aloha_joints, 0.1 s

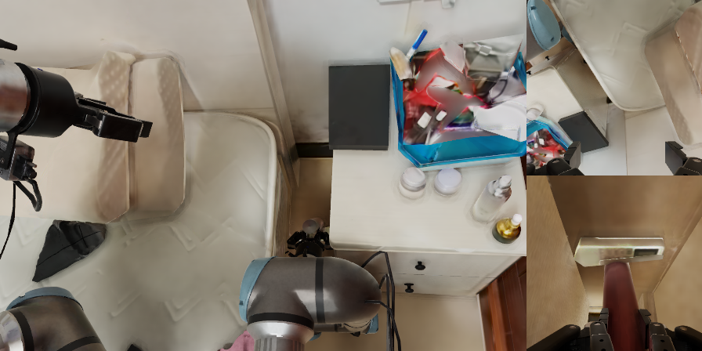R joints 117 8 80 -231 -91 1, 575 184 118, 73 34 -59, -43 90 0, 35. L joints 72 -126 110 -103 -82 -16, 376 304 910, 49 -2 -87, 1 100 -2, 87. Camera 218 -119 1356, 32 38 -87, 50 -85 -19
[1.253, -2.203, 1.927, -1.794, -1.434, -0.282, 1.00, 2.043, 0.141, 1.394, -4.039, -1.596, 0.022, 0.40]

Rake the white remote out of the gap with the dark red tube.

[1.253, -2.203, 1.927, -1.794, -1.434, -0.282, 1.00, 2.048, 0.124, 1.452, -4.066, -1.604, 0.030, 0.00]
